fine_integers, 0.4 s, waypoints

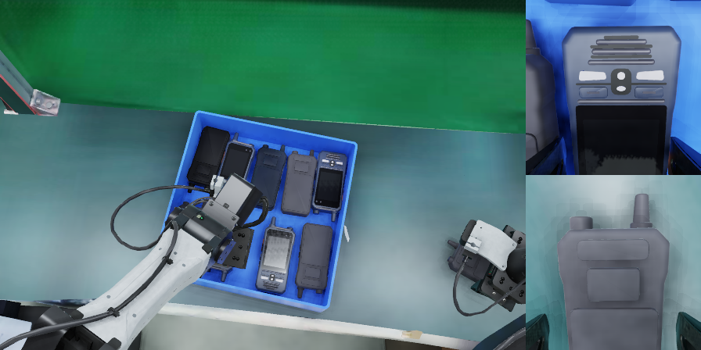R 253 -406 27, 8 20 -98, 88 -47 -2, 79. L 275 64 32, 17 0 -99, -17 -99 -2, 63. Camera 99 -20 949, 32 2 -95, 5 -100 0
25279,-40614,2674,-25728,-15368,-2653,7897,27465,6371,3204,-31083,2701,-2625,6335

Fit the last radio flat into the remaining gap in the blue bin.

25277,-40613,2676,-25734,-15357,-2650,8009,27145,2850,7704,-31235,2667,-3362,566
